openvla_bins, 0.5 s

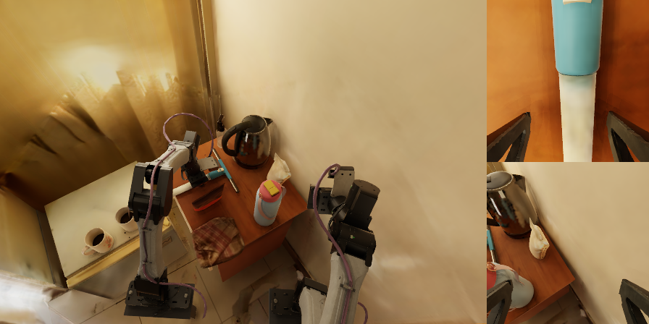R 245 76 777, 0 -38 92, 100 4 2, 90. L -183 68 1110, 11 45 89, 46 77 -45, 66. Camera 1000, 2 -54 -84

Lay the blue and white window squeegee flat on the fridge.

128 128 128 128 128 128 255 128 127 128 129 128 129 185
